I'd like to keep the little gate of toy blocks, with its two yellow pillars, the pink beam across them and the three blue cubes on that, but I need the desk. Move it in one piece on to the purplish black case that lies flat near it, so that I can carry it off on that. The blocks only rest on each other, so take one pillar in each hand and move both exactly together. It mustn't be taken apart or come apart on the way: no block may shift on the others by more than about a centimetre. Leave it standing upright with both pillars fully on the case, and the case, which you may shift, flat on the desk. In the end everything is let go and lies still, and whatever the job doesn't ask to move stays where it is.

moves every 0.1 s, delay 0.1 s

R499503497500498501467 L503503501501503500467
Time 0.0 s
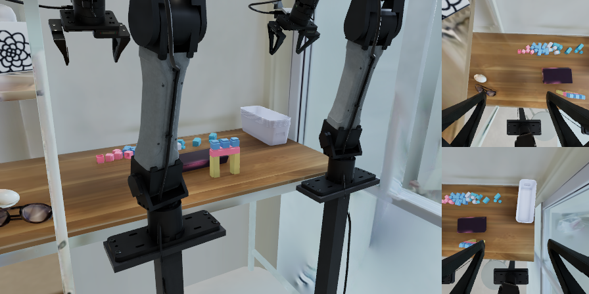C519 R546516510474587541586502551098 L429516441476588542587500550098

R498506494501496501467 L506506502502505500467
R494512487502490504484 L515514504504513499484
R491513480504484506500 L523516506507519499500
R487519471505477509500 L533522509510528498500
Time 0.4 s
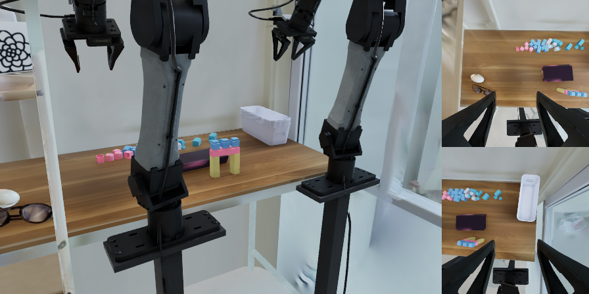C519 R545523506471588538583503556066 L431522441481588543590498543066

R484524468506473510500 L538526512512533498500
R480530463506468512500 L545533514514539497500
R477533461506464513500 L549536515515543496500
R473536459507461515500 L554538516516548496500
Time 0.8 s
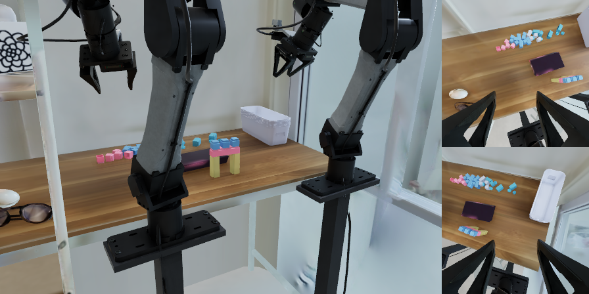C519 R542535495454584530565509575066 L443536444502584554599491511066

R470537458508459516500 L557539517518550496500
R468538458509458517500 L559539518520552496500
R467537459509458517500 L560538518521552495500
R465535461509458517500 L557538518521551495500
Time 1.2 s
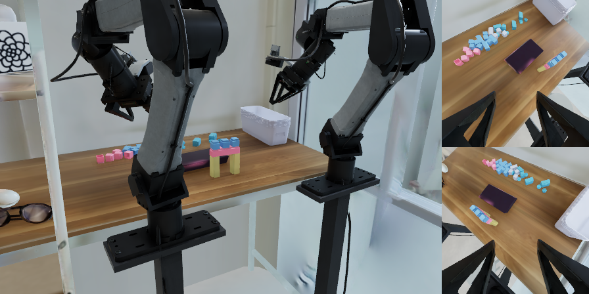C519 R536550485438577514536512592066 L457551447530577556594486469066

R464534462508459518500 L555538516520549494500
R465531466507462517500 L551534514519545494500
R467530469506465516500 L547530513519541494500
R470524474505470514500 L540524511518535495500
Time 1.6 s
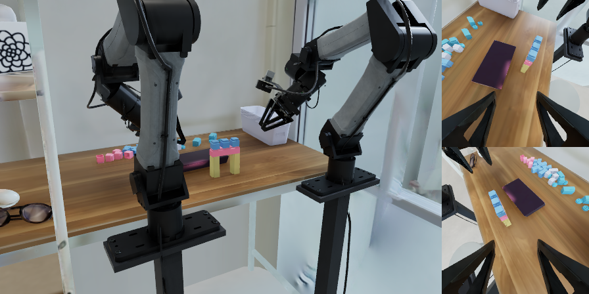C519 R525567474426567489492508599066 L474568453562567541564488424066

R474520477503474513500 L535520510516531495500
R480512483502481510500 L526512508514523495500
R485506487501486509500 L519506507512517496500
R490499491501491507500 L510498508511510497500
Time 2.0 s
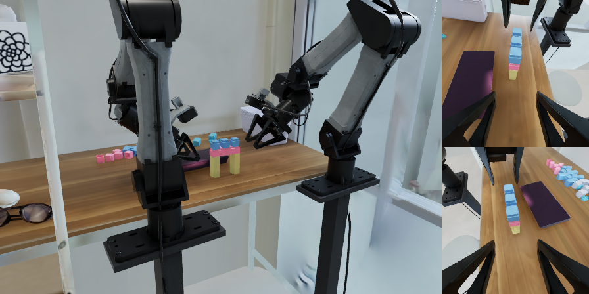C519 R519574469426562475471504596066 L483576453574562528541492409066

R494496493500494506500 L506494508509506497500
R495495495500496505500 L504492509508503497500
R495495495500497505500 L503492509507502497500
R496495495499497504500 L503492508506502498500
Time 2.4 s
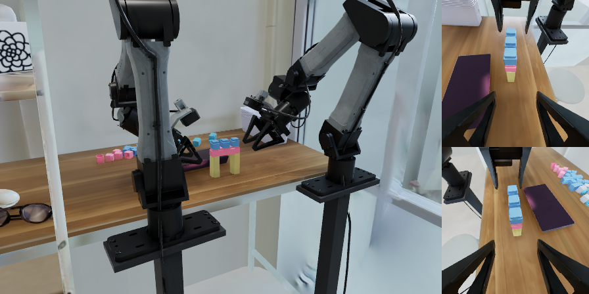C519 R518574469425561473469503595066 L484577453575561527538495408066

R496495495499497504500 L503492507506502498500
R497496497499498503500 L502493507505501498500
R498497498 L501494506504501499500
R499498499 L501496504
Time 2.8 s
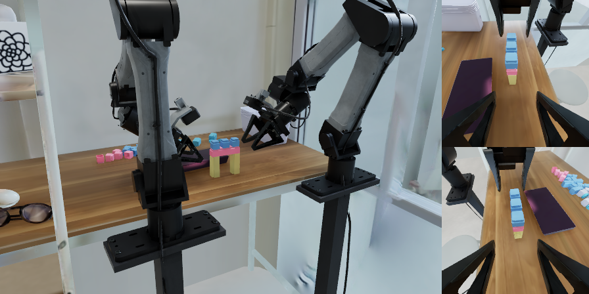C519 R518574468424558471467503594066 L484575455576558529537498407066

L500498502
hold
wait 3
R498501500 L502502501
R496503500501499500500 L504503502
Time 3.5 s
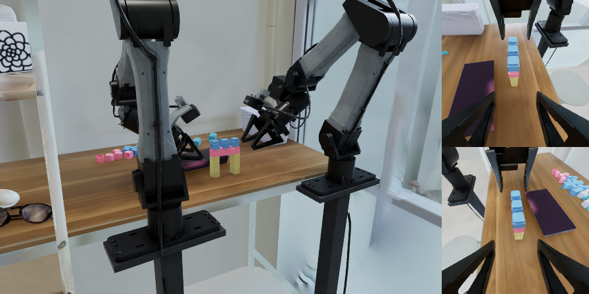C519 R517573467424558471466503594066 L484575456576557529536500407066

R492507499500498500500 L510506504498498499500
R490511498 L515509504497497499500
R488515496498499498500 L520512501494496498500
R488517495497499497500 L523514497491495497500
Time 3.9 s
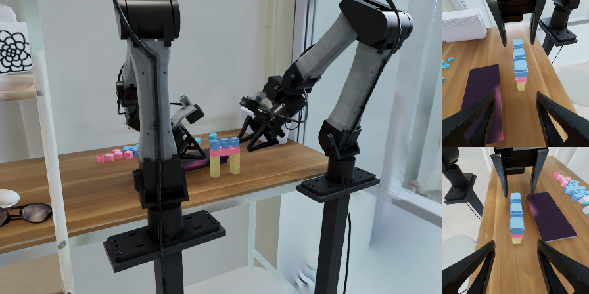C519 R513575467424557469461498592066 L488576460575557532534507406066

R489518495497499496500 L521513497491495497500
R491518496497500496500 L519513497490494497500
R494515497498501496500 L514512496491494498500
R497513498498502496500 L510512494490495499500
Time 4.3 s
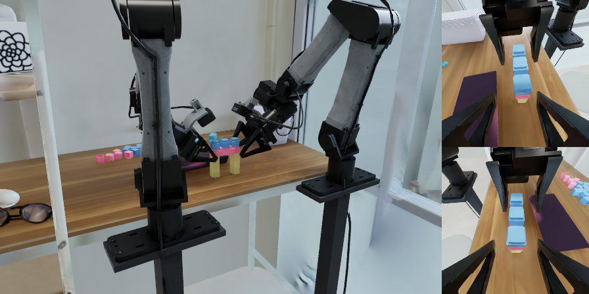C519 R509579465425556465458499591066 L494578463576556533536506407066

R499510500498502496500 L504511492491495499500
R501508500498502497500 L501510492492496500500
R502506501499502497500 L500510491493497500500
R502504502500502498500 L500509491494497501500
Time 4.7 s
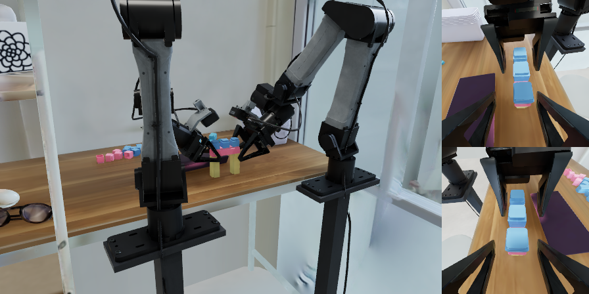C519 R508580465426557464457501590066 L496578463576556533537503407066

R502504502500502498500 L500509491494497501500
R502504502500502498500 L500509491494498501500
R502504501 L499506494496498501500
R501503501 L500503497
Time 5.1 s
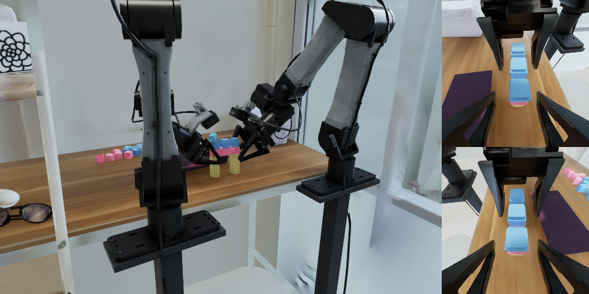C519 R508581465426558465458502591066 L496580462576557532539500408066

R501502501 L500502497
hold
hold
hold
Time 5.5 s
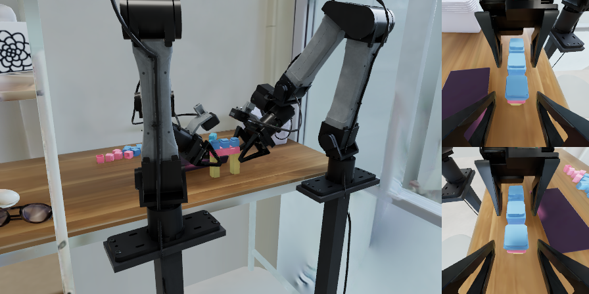C519 R509581465426558465459502591066 L496581461575558531540498408066

hold
hold
hold
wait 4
R500500500500500500460 L500500500501500500460
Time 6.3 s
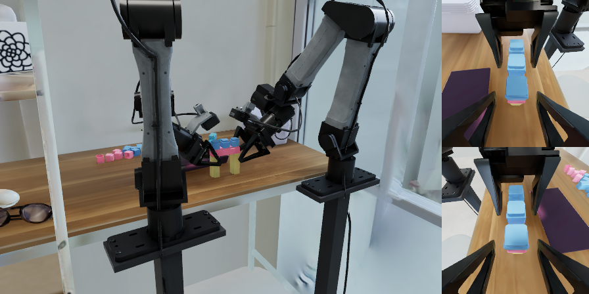C519 R509581465426558465459502591066 L496581461575558531540498408066

R500500500500500500460 L500500500501500500460
R500500500500500500475 L500500501500500500474
R500500500500500500493 L500499501500500500492
hold
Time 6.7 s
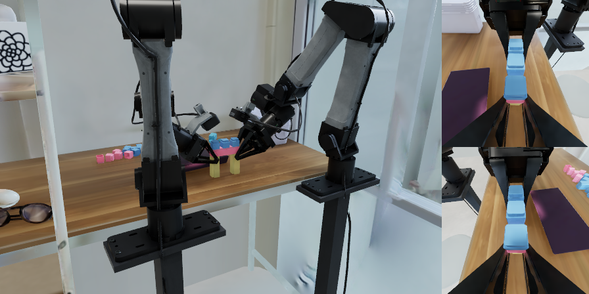C519 R509581465426558465459502591020 L496581461575558531540498408020

hold
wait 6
R495489505503500502493 L496491507503500499492
R491478511505500504493 L493483513506500499492
R490474512505500504494 L492479514506500499493
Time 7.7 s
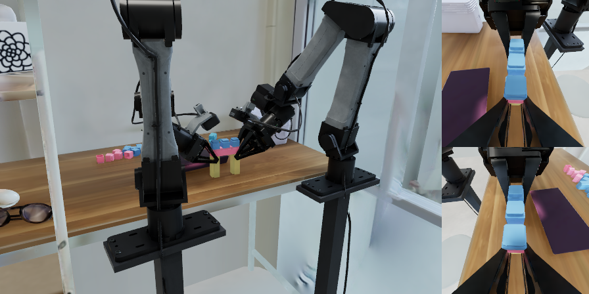C519 R509581465427558466459503591019 L496580461575558531540497408019

R488472512505500505494 L492477513506501499494
R488471511504500505494 L491476512506501499494
R487470510503499504504 L490475512505501498504
R485473511502499503500 L488479513504500498500
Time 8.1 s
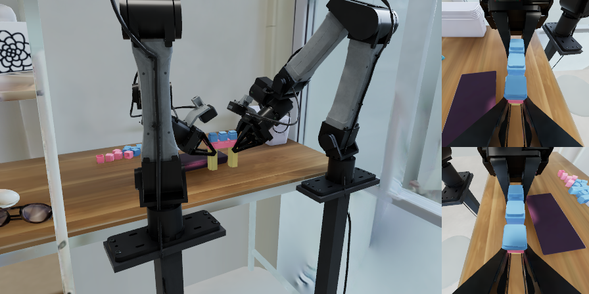C519 R507576468426559467460501592019 L494575464575558531539499408019

R484477511501499502500 L486483513503500498500
R482479512 L484485514502500498500
R481480513 L482486515502500497500
R479482515 L480488517503501497500
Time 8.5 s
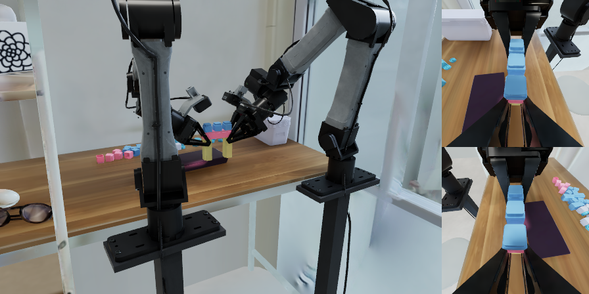C519 R502570472426558467460501592019 L489570467575558532540498408019

R478483516 L479490518503501497500
R477487518 L478494519504501498500
R476489519503499502500 L478497519504501498500
R476493517503499502500 L479501517503501498500
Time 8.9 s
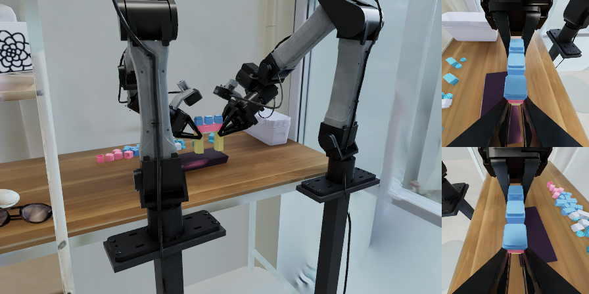C519 R497568476425558467460501592019 L484568471575558532540498408019

R477495517503500502500 L479504517504501498500
R479498515 L481506515503500498500
R481499514 L483508514503500498500
R483501512 L484509513503500498500
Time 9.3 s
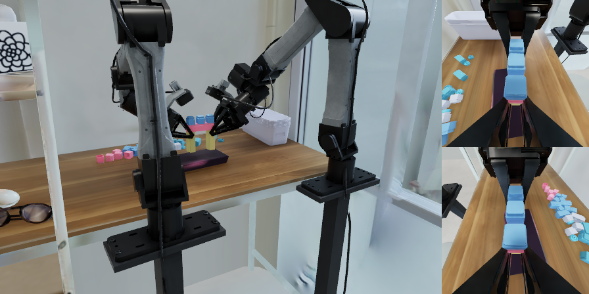C519 R491570481425557467460500592019 L478569477575558532540499408019

R484501511 L485510513504500499500
R486501508 L487509510503500498500
R488500507 L489509508503500498500
R494505501499499499500 L496508501501501499500
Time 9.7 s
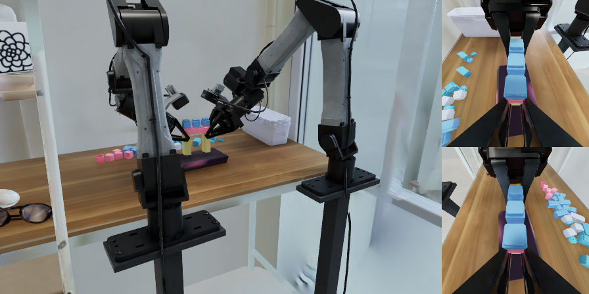C519 R488573483425558468460500592019 L475572479575558532540499408019

R499510496498499498500 L502508495498501500500
R500507496 L502506495
R500506496 L501505496
R500505497 L501505496
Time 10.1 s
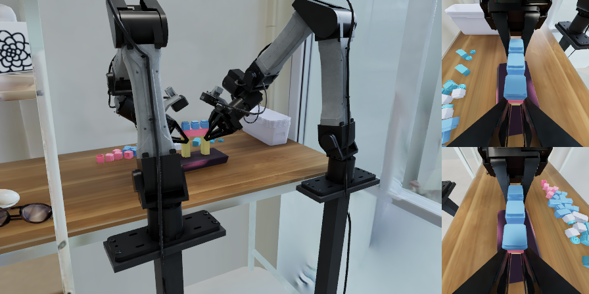C519 R488574483425557467460501592019 L475573479575558532540499408019

R500505497 L500504496
R500504497 L501505496
R501504497 L501504496
R500503497 L501504497
R500502498 L501502498
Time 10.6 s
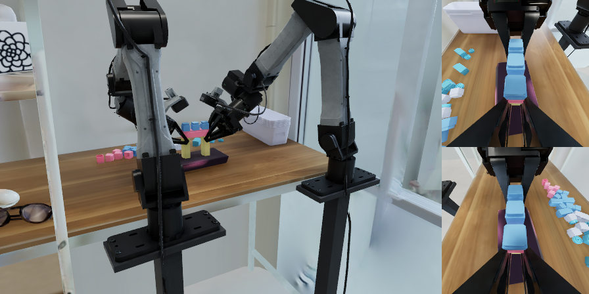C519 R488575483426558466460501591019 L475574478575559531540498408019

L501502498
L501502499
hold
hold
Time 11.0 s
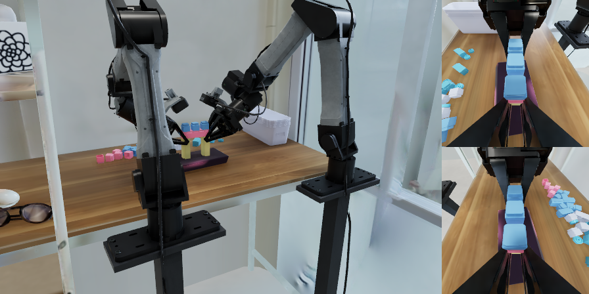C519 R488575483426558466459501591019 L475574478575559531539499408019

hold
R500501500500500499540 L501501499500500499540
R500501500500500499540 L500501500500500499540
R500499501500500500524 L499500501500500500523
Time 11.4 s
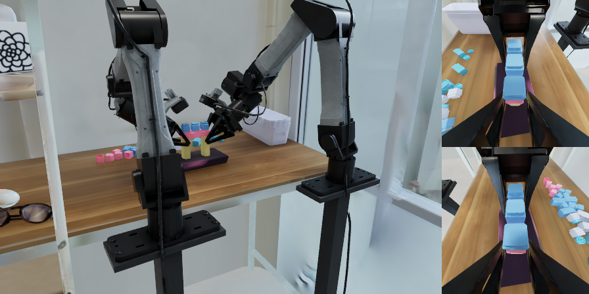C519 R488576482427559466459503591057 L475574477576557531539498408057

R500496502
R500496502 L499501501
R500496502 L499500501
R500496502 L498500501
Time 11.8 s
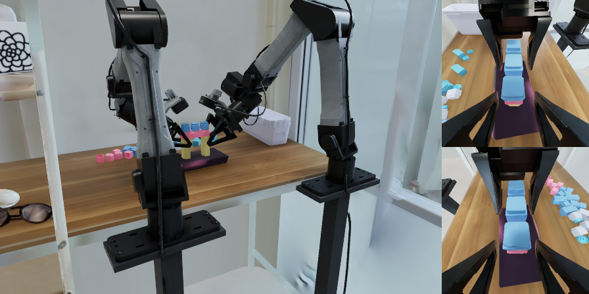C519 R488576482427559466459503591060 L476574477576557531539498408059

R499496502 L498500501
R503493503 L495497500
R506490504 L491494498
R512483509 L483487497
R517474515503500504500 L475482496
R517466519506499507500 L470480496504500502500
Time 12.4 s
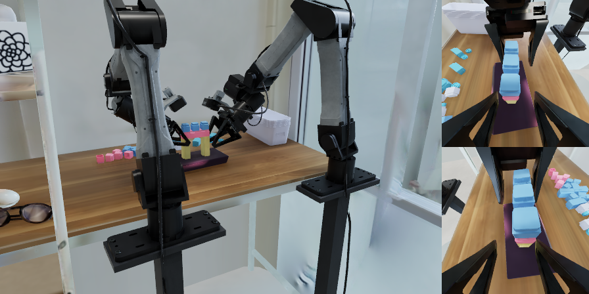C519 R493577481430561462460510591060 L474572475577557529539495408059

R516463521508499508500 L470480495505501503500
R512468518508498508500 L474485496505501503500
R508473515508498508500 L479488498505502504500
R502479511507498507500 L487494499504502504500
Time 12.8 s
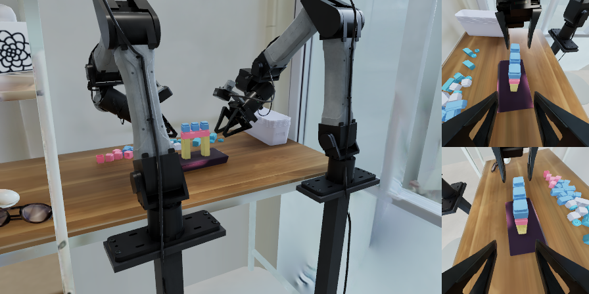C519 R500570485429560463461509591060 L465565473577556531540496408059

R499482509506498506500 L492497500503501503500
R497484508505499505500 L495499500501501503500
R497486508505499505500 L495499500
R497487507505500505500 L495499500
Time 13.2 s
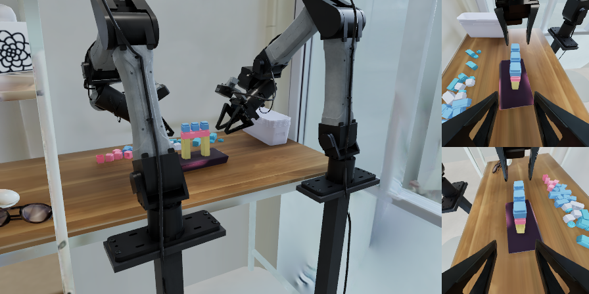C519 R500569486429560463459507591060 L464565473577556531539498408059

R497487507504500505500 L495499500
R498489506503500504500 L496499500
R498492504502500503500 L497499500
R499497502
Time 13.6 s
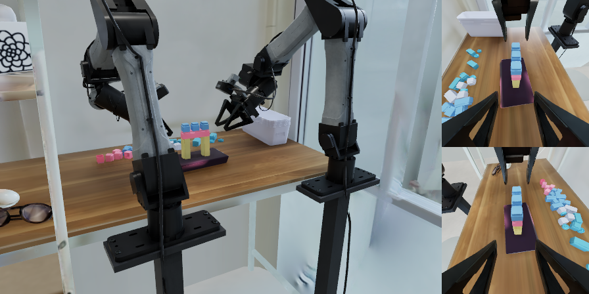C519 R500566487427558465459503591060 L463565473576558531539499408059

hold
hold
hold
hold
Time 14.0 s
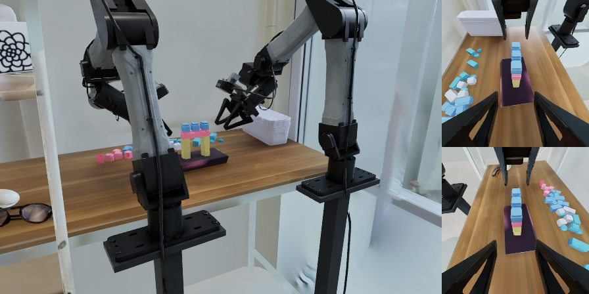C519 R499566487426558465459503591060 L463565473576558531539499408059

hold
hold
hold
hold
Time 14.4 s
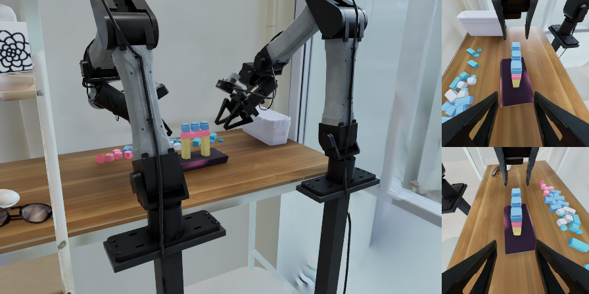C519 R499566487426558465459503591060 L463565473576558531539499408059

hold
hold
hold
hold
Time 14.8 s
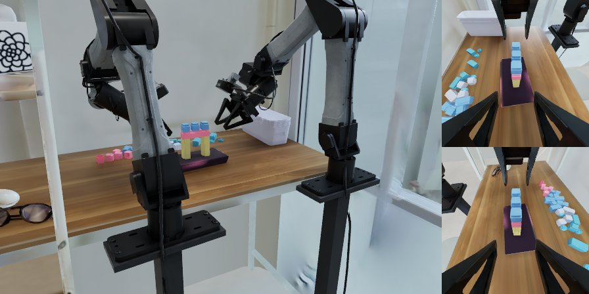C519 R499566487426558465459503591060 L463565473576558531539499408059

hold
hold
hold
hold
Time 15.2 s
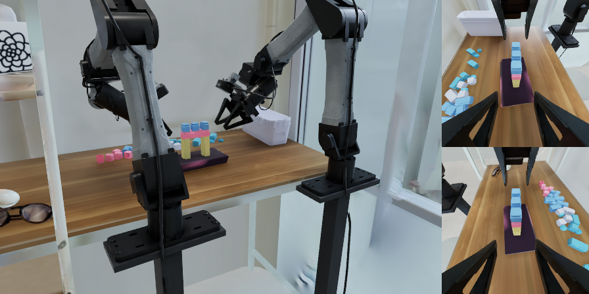C519 R499566487426558465459503591060 L463565473576558531539499408059

done
